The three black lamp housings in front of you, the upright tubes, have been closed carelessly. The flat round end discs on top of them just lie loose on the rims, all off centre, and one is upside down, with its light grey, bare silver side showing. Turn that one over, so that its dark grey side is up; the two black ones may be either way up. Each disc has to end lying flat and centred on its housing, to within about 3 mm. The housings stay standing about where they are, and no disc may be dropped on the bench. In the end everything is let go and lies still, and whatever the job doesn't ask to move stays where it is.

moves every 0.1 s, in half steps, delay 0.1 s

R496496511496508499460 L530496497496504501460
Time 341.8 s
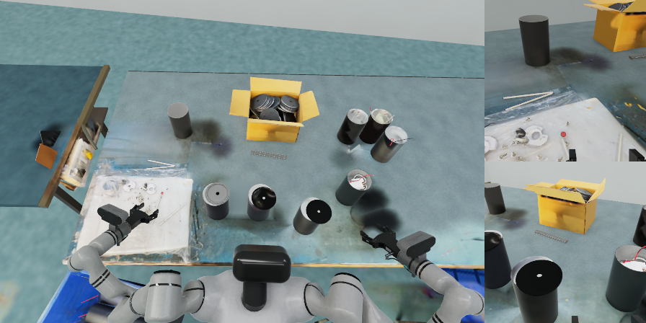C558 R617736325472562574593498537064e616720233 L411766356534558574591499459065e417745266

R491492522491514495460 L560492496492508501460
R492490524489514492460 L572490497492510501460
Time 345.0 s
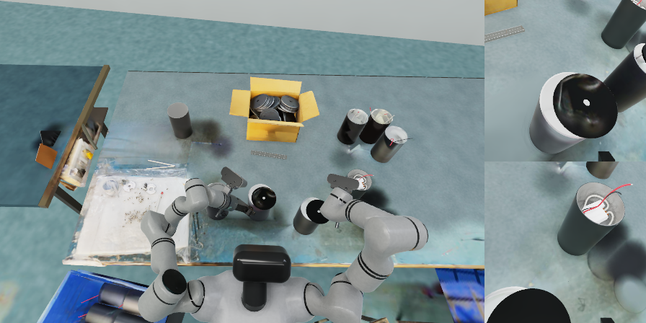C558 R599749343538590522588473460000e581636291 L515752350554582517564473429000e438723325

R498508498 L518496499
R498506498498504498500 L516498497
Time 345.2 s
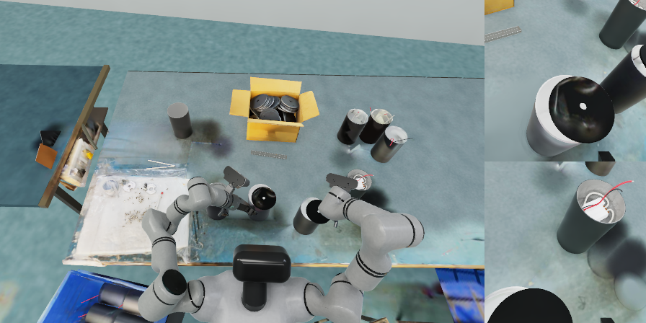C558 R599749343539590521587472459000e580636293 L516752350554583516564472428000e439722325

R498504500 L514498498498502498500
R498504500498502498500 L512498500
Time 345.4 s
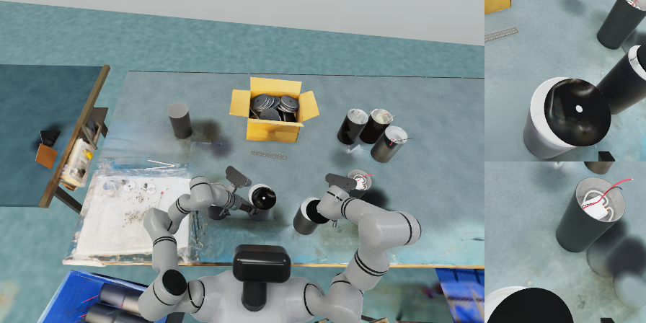C558 R599750343539590520586472458000e579636293 L518751350554583515563472428000e440722326

R498506498 L512498498
R498506498498504500500 L512498498498502500500
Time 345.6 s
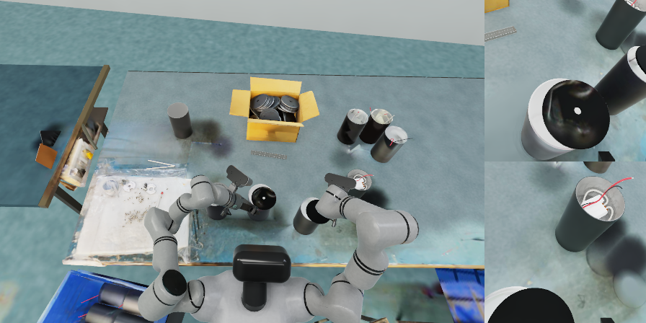C558 R598750343540590519586471458000e578637294 L519751350555582515563471428000e441722326

R498504498 L508500499
L506500499
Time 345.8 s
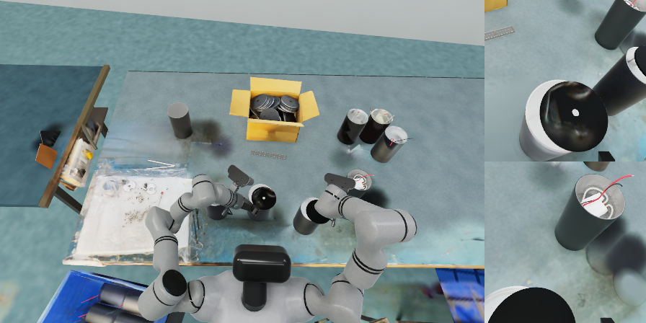C558 R598751343540590519585471457000e578637295 L520751350554583514563471428000e442721326

hold
hold
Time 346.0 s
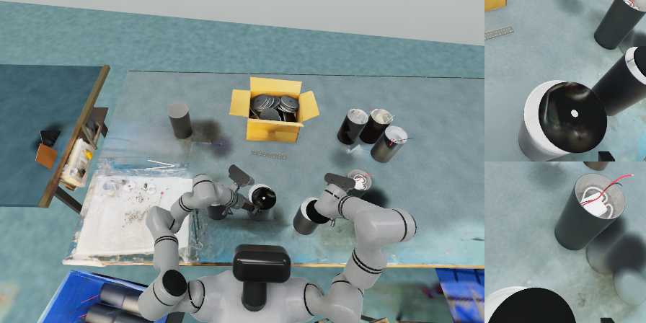C558 R598751343540590518585471457000e578637295 L520751350554583514563471428000e442721326

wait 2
R498508500 L531498501
R496516501 L559496503
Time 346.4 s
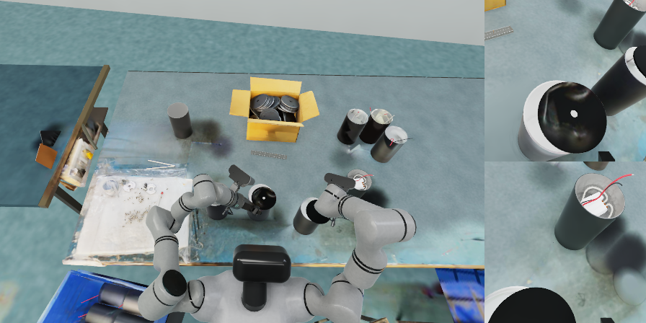C558 R598751343540590518585471456000e577637296 L522751350554583514563471428000e444721327

R496516499 L559496501
R495516497 L559498501
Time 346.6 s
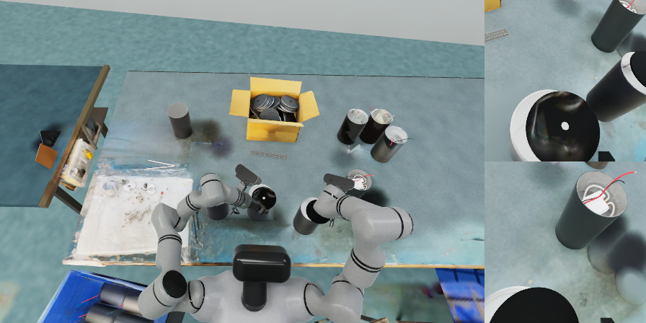C558 R598753343540590518585471456000e576638297 L528751350554583514563471428000e448719328

R496518499 L567502503500498500500
R496514499 L559500503
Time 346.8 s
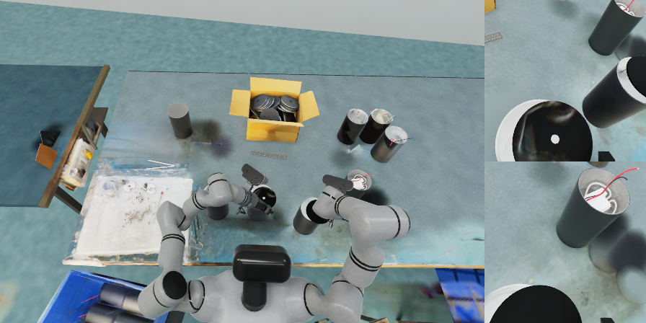C558 R597754343540590518585471456000e575638298 L535751351554583514563471429000e453718329

R490516502 L533518503
R485520506 L515534508
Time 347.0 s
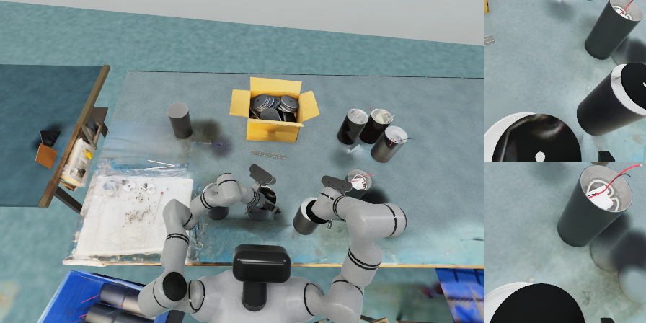C558 R596756343540590518585471456000e573639299 L539752351555583514563471428000e456719329

R491514506 L505528505
R491506506 L495518509
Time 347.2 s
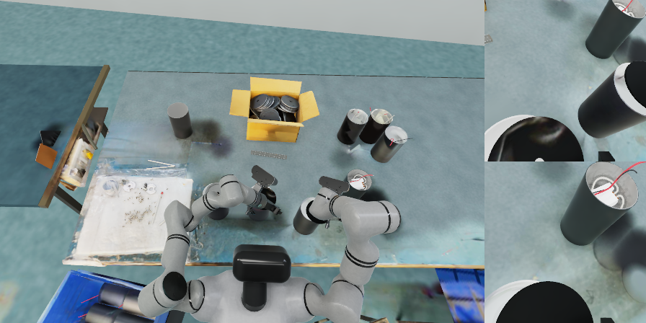C558 R595758343540590518585471457000e572639301 L539755352554583514563471428000e456720328

R487502508 L490518512
R483500509 L486514514
